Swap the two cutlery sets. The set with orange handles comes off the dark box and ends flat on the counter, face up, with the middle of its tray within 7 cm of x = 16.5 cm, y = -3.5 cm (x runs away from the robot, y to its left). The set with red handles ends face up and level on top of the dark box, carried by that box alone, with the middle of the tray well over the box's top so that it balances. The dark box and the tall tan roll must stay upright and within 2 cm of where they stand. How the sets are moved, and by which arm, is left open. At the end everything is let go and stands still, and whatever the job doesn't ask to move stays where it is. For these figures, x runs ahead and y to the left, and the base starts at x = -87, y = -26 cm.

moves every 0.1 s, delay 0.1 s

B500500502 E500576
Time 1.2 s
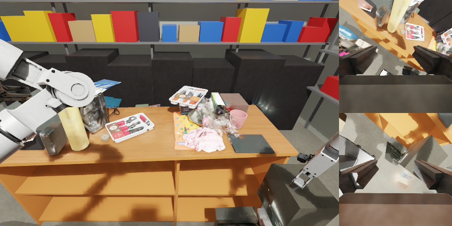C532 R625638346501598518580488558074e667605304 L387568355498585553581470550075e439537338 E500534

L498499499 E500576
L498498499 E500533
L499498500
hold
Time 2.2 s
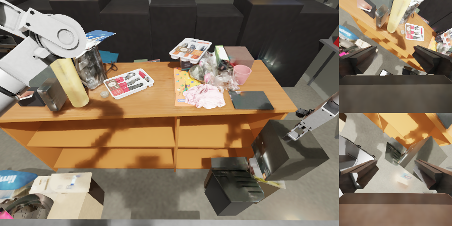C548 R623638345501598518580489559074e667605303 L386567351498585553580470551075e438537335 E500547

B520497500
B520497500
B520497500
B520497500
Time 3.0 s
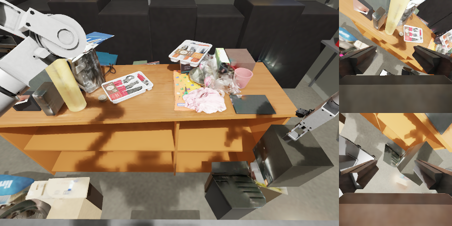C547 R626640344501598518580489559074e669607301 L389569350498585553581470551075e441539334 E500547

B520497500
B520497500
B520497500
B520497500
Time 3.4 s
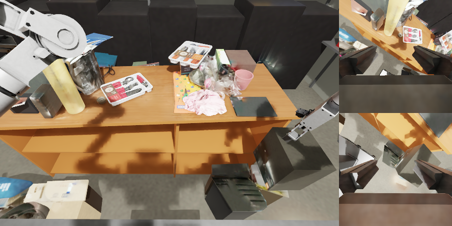C547 R623636348501598518580489559074e666603305 L386565354498585553581470551075e438535338 E500547

B520497500
B520497500
B521497500
B521497500
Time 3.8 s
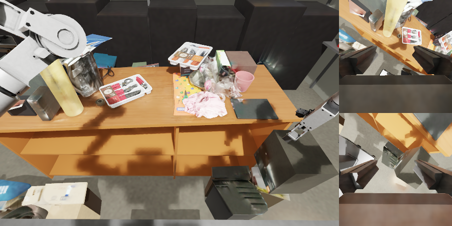C547 R623638348501598518580489559074e666605305 L385568354498585553581470551075e437537338 E500547

B521497500
B521497500
B520497500
B520497500
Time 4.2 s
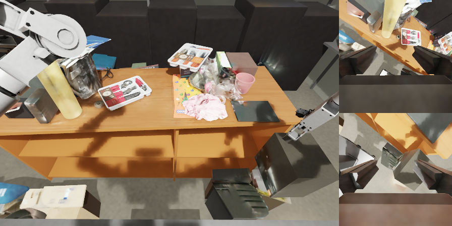C547 R623639350501598518580489559074e666606308 L386568357498585553581470551075e438538340 E500547

B520497501
B520497500
B520497500
B520497500
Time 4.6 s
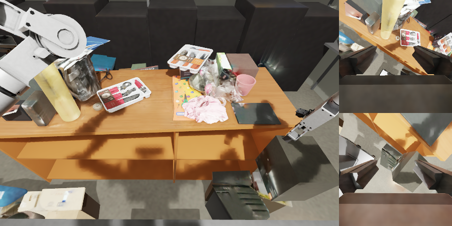C547 R623636348501598518580489559074e666603305 L386565355498585553581470551075e438535339 E500547

B521497500
B521496500
B521496500
B521496500
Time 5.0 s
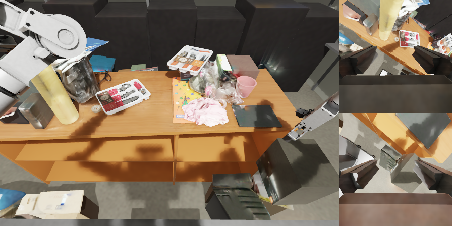C547 R624636347501598518580489559074e667603305 L387565354498585553581470551075e439535337 E500547

B520497500
B520497500
B520497500
B520497500
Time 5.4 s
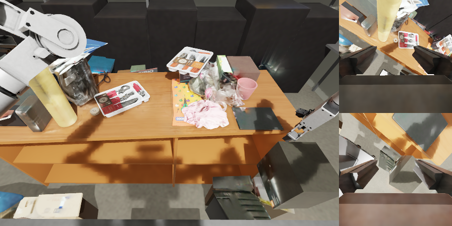C547 R624634344501598518580489559074e666601301 L386564351498585553581470551075e438534335 E500547

B520497500
B520497500
B520497500
B521497500
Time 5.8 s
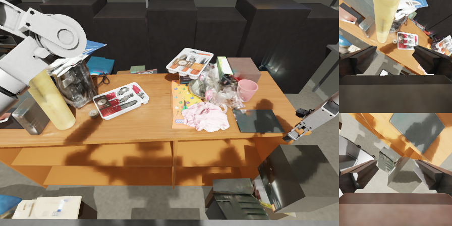C547 R622637348501598518580489559074e665604306 L385566354498585553580470551075e437536338 E500547

B521497500
B521497500
B521497500
B520497500
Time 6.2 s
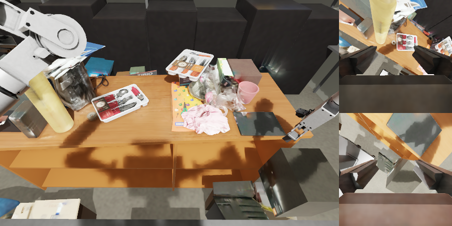C547 R623638348501598518580489559074e666605305 L386567355498585553581470551075e438537338 E500547

B520497500
B520497500
B520497500
B520497500
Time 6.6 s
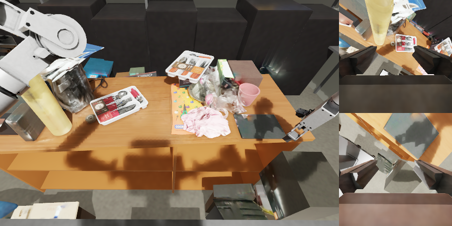C547 R622637347501598518580489559074e665603305 L384566353498585553580470551075e436536337 E500547

B520497500
B520497500
B521497500
B521497500
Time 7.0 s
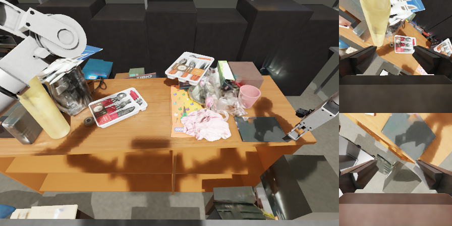C547 R623638349500598518579489561074e667605307 L385567350497585553580470553075e438537335 E500547

B521497500
B521497500
B520497500
B520497500
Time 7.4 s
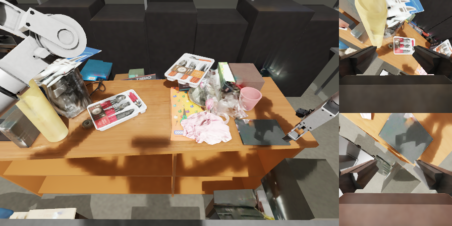C547 R622635348501598518580489558074e665602305 L385564357498585553581470550075e437534340 E500547

B520497500
B520497500
B520497500
B521496500
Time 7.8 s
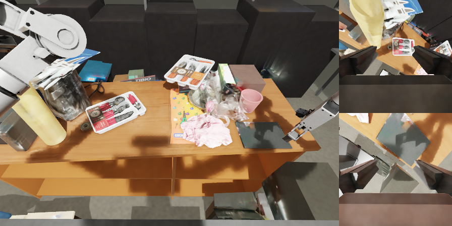C547 R624635349501598518580489559074e668602306 L387564354498585553580470552075e439534338 E500547

B521496500
B521496500
B521497500
B520497500
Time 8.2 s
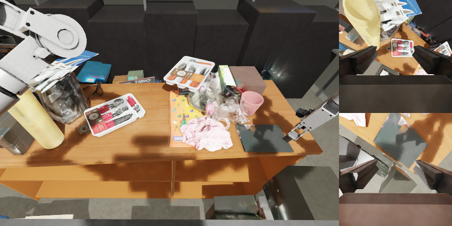C548 R623636348501598518579489560074e667603305 L386566353498585553580470552075e438535337 E500547

B520497500
B520497500
B520497500
B520497500
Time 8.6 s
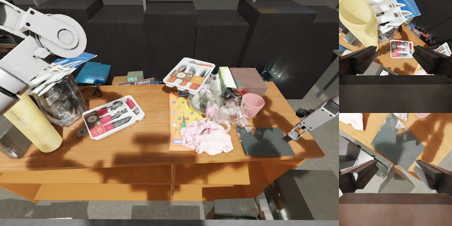C548 R624634345501598518581489558074e666601302 L387563355499585553581470550075e438533338 E500547

B520497500
B520497500
B521497500
B521497500
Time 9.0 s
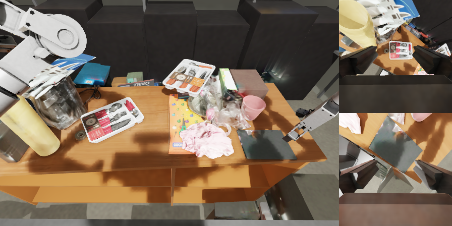C547 R625639349501598518580489559074e668606306 L387568355498585553581470551075e439538339 E500547

B521497500
B521497501
B520497500
B520497500
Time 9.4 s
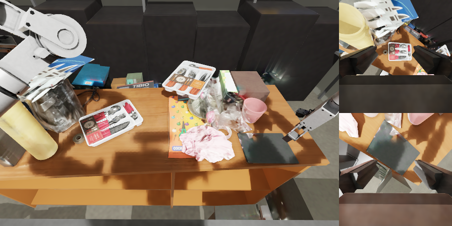C547 R624637345501598518580489559074e667604302 L387566353498585553581470551075e439536336 E500547

B515497500
B510498500
B506498500
hold
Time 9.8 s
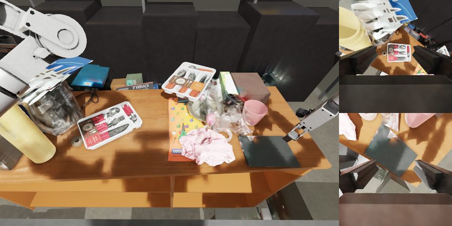C547 R624637347501598518580489559074e667604304 L387566354498585553581470551075e439536338 E500547

hold
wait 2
L504502508
L508504517499500502500
L516508534498501504500
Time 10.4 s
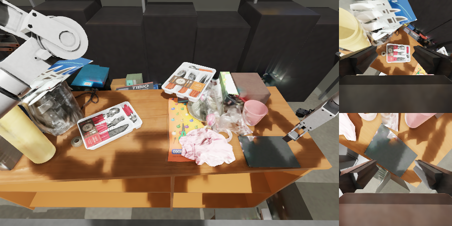C547 R624637347501598518580489559074e667604304 L388567357497585553580470552075e441541336 E500547

L523511548498501505500e533536481
L528514555497502506500e520544486
L529514557497501507500
L528517556497501507500
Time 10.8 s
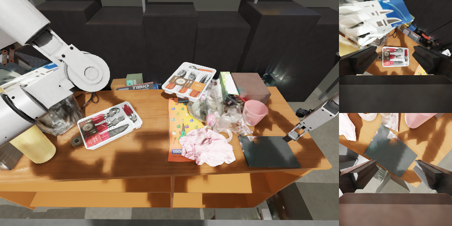C547 R624637347501598518580489559074e667604304 L399572379491586550581478554075e448555332 E500547

L528518557497502507500
L528527552496501508500
L528536547496501508500
L524549532497501506500
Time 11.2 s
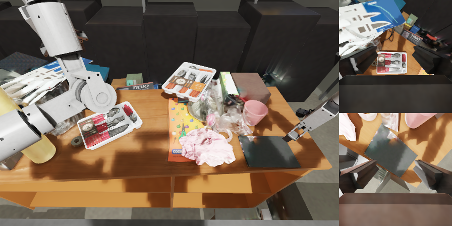C547 R624637347501598518580489559074e667604304 L409580399483587546583487555075e446569331 E500547

L522557520497501505500
L516564504497501504500
L511566492498501503500e479559482
L506566482498500503500
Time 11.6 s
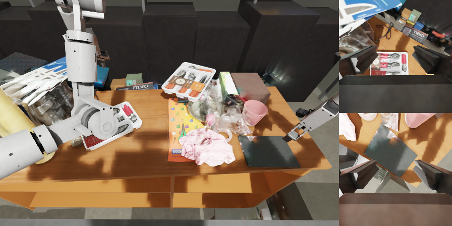C547 R624637347501598518580489559074e667604304 L418604406477587544584494554075e441589326 E500547

L503566477498500503500
L503564476e477553468
L503562476499501502500
L502552480
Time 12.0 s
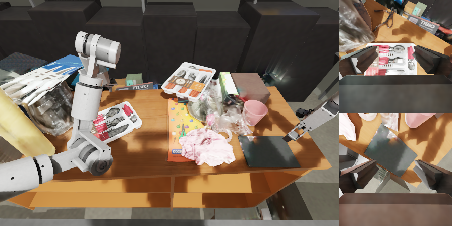C547 R624637347501598518580489559074e667604304 L419633396474587542584498555075e432612313 E500547

L503543484499500502500e484527475
L502528489e484517487
L500518492
L500507497
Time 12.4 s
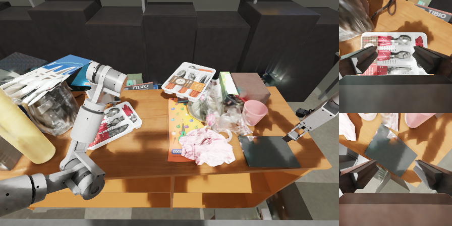C547 R624637347501598518580489559074e667604304 L420646391473587542584500555075e426622305 E500547

L500503499
hold
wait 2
L495503506
L489507511
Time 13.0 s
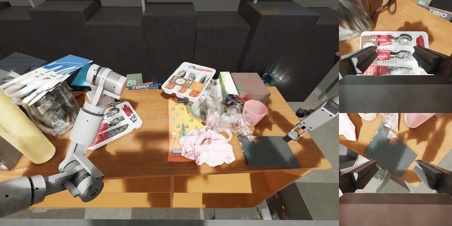C547 R624637347501598518580489559074e667603304 L420647391473587542584500555075e423623305 E500547

Re511490499 L478515523e470504512
Re514487498 L470522533501500501500e460505514
L463526537502500502500
L463527538502500502500
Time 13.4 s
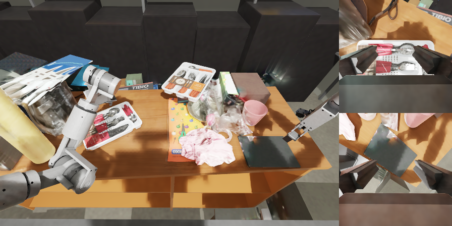C547 R624637346501598518580488559074e670601303 L411654402472586543584499555075e415624309 E500547

L468529534
Re513486498 L473531530501500501500
Re514485498 L481532522502500501500e478503501
L488532514e482504498
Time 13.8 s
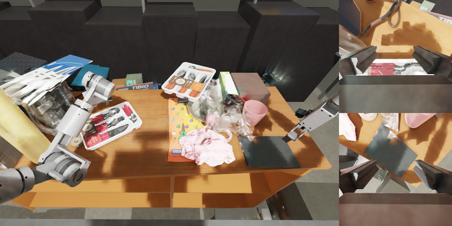C547 R624637347501598519580488559074e671600303 L398668417470584546583499555075e405624311 E500547

L493524508
L496515505
L501507499
Re509490499 L504502493
